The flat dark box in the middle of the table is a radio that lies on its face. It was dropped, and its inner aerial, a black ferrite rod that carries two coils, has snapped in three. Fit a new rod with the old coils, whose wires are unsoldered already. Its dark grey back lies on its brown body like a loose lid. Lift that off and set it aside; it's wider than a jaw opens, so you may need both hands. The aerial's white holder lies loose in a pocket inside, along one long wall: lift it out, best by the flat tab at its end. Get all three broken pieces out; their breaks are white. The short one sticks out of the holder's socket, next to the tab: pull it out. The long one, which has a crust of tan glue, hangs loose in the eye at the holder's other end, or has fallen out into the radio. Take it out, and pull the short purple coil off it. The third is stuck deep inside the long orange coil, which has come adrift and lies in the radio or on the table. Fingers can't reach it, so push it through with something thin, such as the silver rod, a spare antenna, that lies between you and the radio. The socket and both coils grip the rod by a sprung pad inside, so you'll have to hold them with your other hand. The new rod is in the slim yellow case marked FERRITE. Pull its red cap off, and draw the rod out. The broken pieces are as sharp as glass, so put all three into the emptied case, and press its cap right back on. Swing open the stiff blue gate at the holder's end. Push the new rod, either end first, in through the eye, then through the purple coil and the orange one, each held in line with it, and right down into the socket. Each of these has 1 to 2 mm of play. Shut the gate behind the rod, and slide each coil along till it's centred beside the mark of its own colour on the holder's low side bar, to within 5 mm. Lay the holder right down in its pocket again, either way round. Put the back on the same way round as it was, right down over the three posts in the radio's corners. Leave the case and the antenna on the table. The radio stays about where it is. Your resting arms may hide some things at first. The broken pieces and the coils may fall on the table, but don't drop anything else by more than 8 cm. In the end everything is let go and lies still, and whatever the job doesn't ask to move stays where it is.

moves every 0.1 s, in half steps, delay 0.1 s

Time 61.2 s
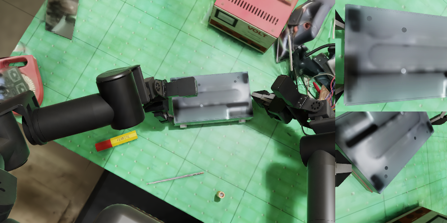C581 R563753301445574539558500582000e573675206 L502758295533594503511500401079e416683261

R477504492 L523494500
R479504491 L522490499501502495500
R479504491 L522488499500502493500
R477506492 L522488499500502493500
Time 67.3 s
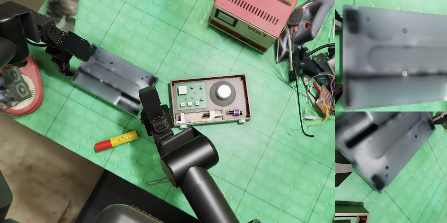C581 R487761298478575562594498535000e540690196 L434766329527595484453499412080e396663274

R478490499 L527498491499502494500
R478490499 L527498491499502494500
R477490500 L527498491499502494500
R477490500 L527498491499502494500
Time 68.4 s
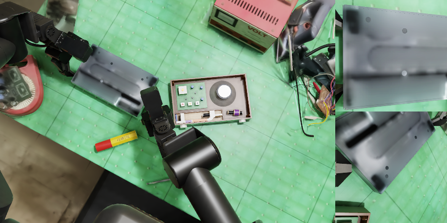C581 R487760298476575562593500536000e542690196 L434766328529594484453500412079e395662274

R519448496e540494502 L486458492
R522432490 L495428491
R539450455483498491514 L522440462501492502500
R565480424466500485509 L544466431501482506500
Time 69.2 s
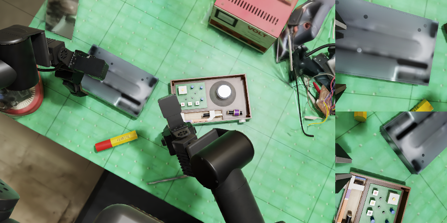C581 R505748274486593534593500537018e552689194 L446754309527596492472500404079e380652267

R593510401458500483514 L587500381499476505491
R604510392455500477510e587462519 L592500378498476504491
R609510380450500478506e590456513 L593500380498474504473
R616510372447500475500e597446512 L593500380497474502477
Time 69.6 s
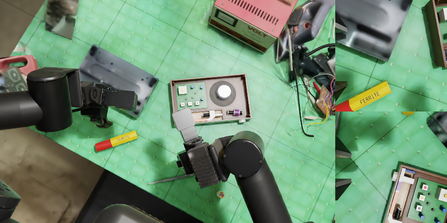C581 R518749256494599509593502538033e563684196 L462754287522598498491500400069e385663261

R617512373448500474500e600436514 L594498379497474502465
R611512384452500477500e589432518 L594498379498474504476
R569506440475498484500 L592494383496474498473
R527502487495498491500 L556498429497484502483
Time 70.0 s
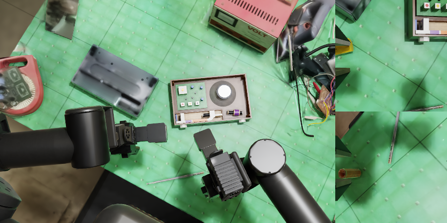C581 R536751233507597477593502537034e579674198 L479755264520598501509499400031e399681251

L557494438502476508490e574530508
Re513484511 L549490453501482506500e563528501
Re513484511 L536490463500488504500e546522496
R509498504 L520492486499494503500e526510497
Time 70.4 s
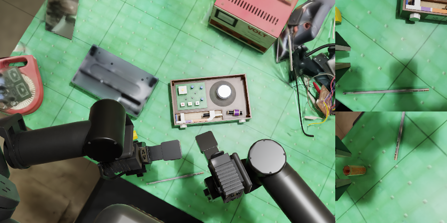C581 R537751232509597476593501537034e581672200 L486755254517598503519500402019e407685251

L506498499
R498502497
hold
hold
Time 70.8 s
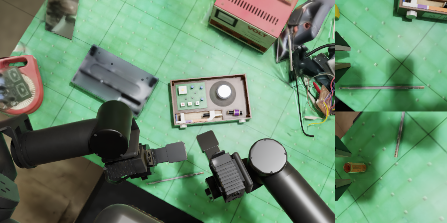C581 R538751232509597476593501538034e581671200 L488755253517599503520500402018e410686251

hold
hold
hold
hold
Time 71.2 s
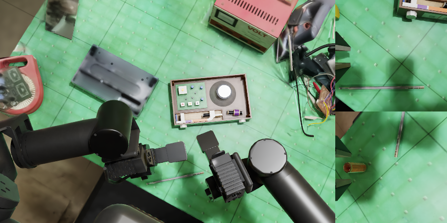C581 R538751232509597476593500537034e581671200 L488755253517599503520500402018e410686251

R500516500
R499532498
R495538496
R494540497e495496515
R494532497e503486521
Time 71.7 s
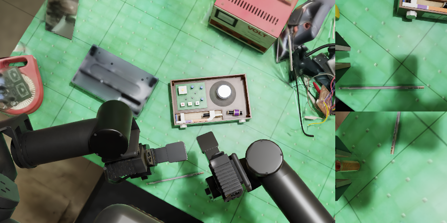C581 R538757232509597476593500537034e580672200 L488755253517599503520500402018e410686251

R504520502
R501510502
hold
R497500499500500500466
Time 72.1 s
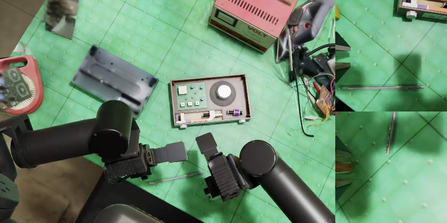C581 R538761232510597476593500537034e580671203 L488755253517599503520500402018e410686251

R497500499500500500466
R497500499500500500479e506488510
R496500498498500501483e506488510
R502500499500500500483
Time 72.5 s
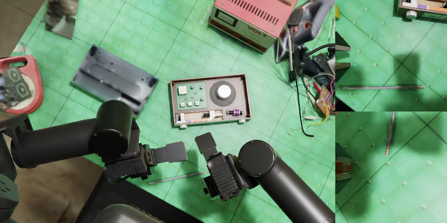C581 R537761232509597476593500537018e580670203 L488755253517599503520500402018e410686251

R503500501500500500483
hold
hold
hold
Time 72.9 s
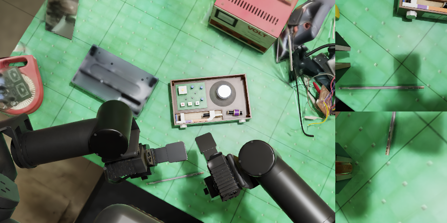C581 R538761232509597476593500537018e580670204 L488755253517599503520500402018e410686251

hold
hold
R500484500503500501490
R503468501504498502490
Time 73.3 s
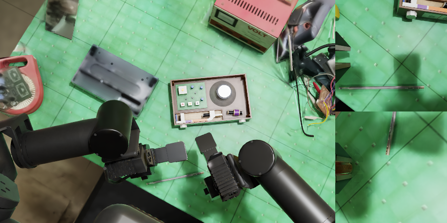C581 R538761232509597476593501537018e581670203 L488755253517599503520500402018e410686251

R506472503516488521490
R507484508533478537490 Le495486531
R509486499539474544490e581450403 Le492482539
R507486496540472546490e584430401 L493504508
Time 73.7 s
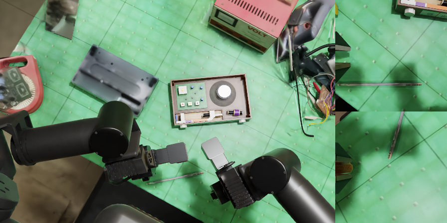C581 R538757233494599491588510547018e589666194 L488754253517598502520499402018e410685253

R509484495529476534490e562440428
R505482493532472539490e553440415 L526506476
R503488498540470546490 L552514459e545508514
R508496491540472546490 L571518443e561512514
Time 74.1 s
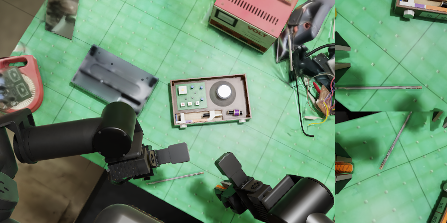C581 R538754235464592513572519566018e600656178 L491755251517599503521500402018e412686254

R505504488537472545490 L568522454503504501500
R500510493537472545490 L557526458
R499514498535474545490 L541532467
R500516496520484528490 L519520485e519492526
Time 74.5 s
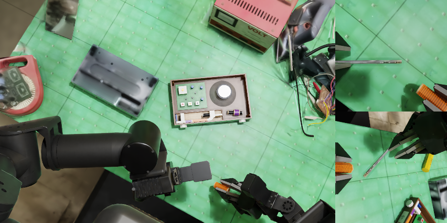C581 R537752236430567526548517586018e601655168 L504760242517598504519500402018e423689253

R496518500523484528490 L504518495e506486535
R485506511535476540490 L493528511
R493516504525484527490 L491522508
R493518504519488521490 L491508505
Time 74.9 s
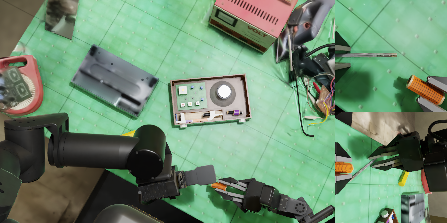C581 R536753237413542525531508595018e592668174 L506764240518598503519500402018e426688256

R492508509520486528490 L494502506
R491514508515492519490e393576550 L493502504e497490523
R492514502506498506490 L493502504500498500482e498488524
R499506503 L492504509503498501482
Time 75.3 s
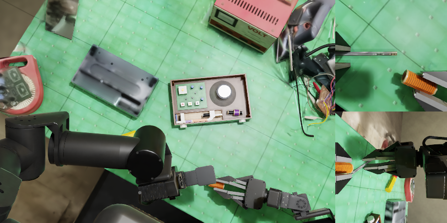C581 R534755237406526521522501598018e576681183 L506764240518598503519499402014e426688257

L495502503501500502490
hold
hold
hold
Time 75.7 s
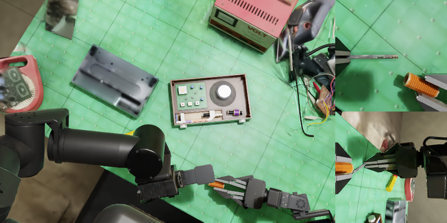C581 R535755238406526521522500597018e574682184 L505765241517598503519500402005e426687258

hold
hold
hold
L480492509500506500496
L463480516500512500496
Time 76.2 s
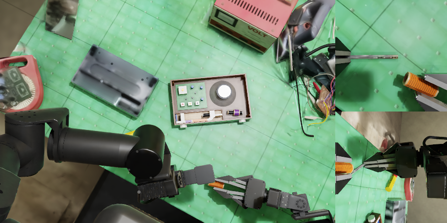C581 R534755238406525522522500597018e574682184 L505765241517598503518500402005e425686260

R467502510 L432480534500526500496
R436506521 L409486543500540500496
R417506524 L392490557504546500496
R416506530500500500490 L392488557504546500496
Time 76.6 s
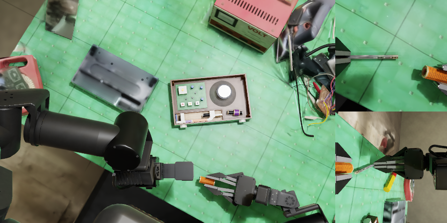C581 R526756240406526522523501597018e573682184 L490762246517598498496499400004e415678269

R418506526 L429490541503530501496
R425508522 L467492523503516501496
R438512517 L495494507501508497496
R450512513 L499496503
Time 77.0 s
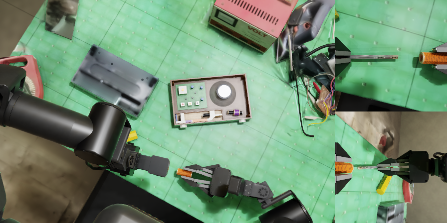C581 R510758246406525523524500597018e570684187 L477761253517599496478500403004e406666278

R474512503 L502496499
R490506499 L505496497
R501504497 L503498498
hold
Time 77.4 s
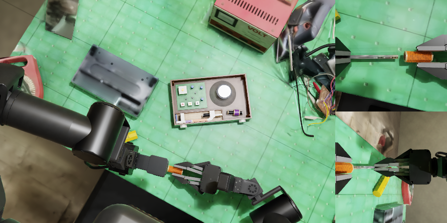C581 R505759247406525522523500597018e567685189 L477761253517598496477500403004e405665278

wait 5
L509498499
L515496498500502500496
L521498497
L521500497
L528500496
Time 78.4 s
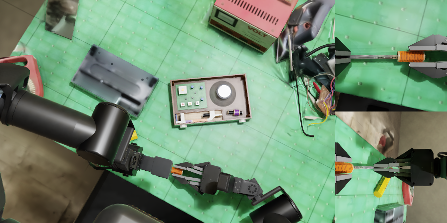C581 R505759247406525522523500597018e567685189 L480760253517598496476500403004e408667278

L531500494
L536500491
L536502491
L538502490
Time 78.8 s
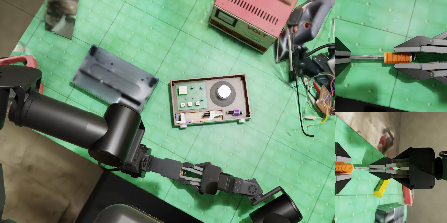C581 R506759247406525522523500597018e567685189 L486760252517598496476500403004e413670278

L538500490e540508505
L523500492e526500508
L508500502
hold
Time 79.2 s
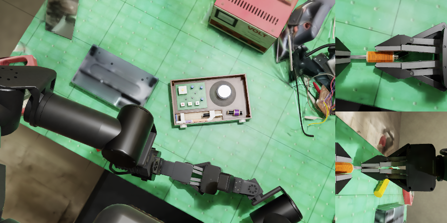C581 R506759247406525522523500597018e567685189 L492760250517598496476500403004e419671278

hold
hold
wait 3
L464502509
L429502517
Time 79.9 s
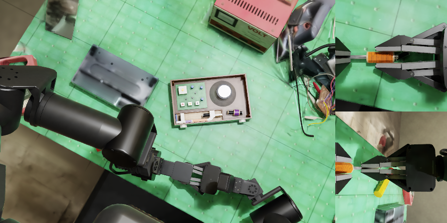C581 R506759247406525522523500597018e567685189 L491760250518598496476500403004e418670279

L406502524
L407500523
L437476522
L464450521
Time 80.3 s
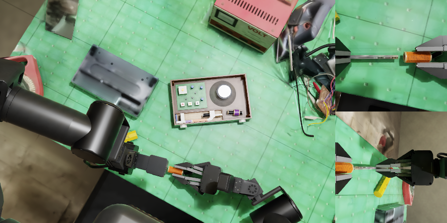C581 R506759247406525522523500597018e567685189 L475760254517598496476500403004e404662280

L460460551499510498496
L436482581502518499496
R518492492501504497490 L409500603504518502496
R537484484500506496490 L406508605501518502496
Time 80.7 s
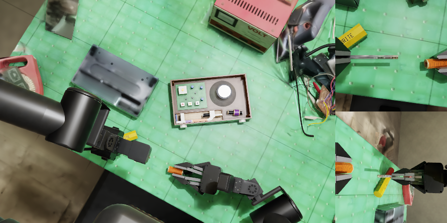C581 R506759247406525523524500597018e568684188 L465754265518598493467499406004e394650282

R581494465498512492490 L399514609502518503496
R606504456497518490490 L401514605504518502496
R607512450494518490490 L426530579504510502496e473488481
R593512456495516491490 L447546553501504502496e495512491
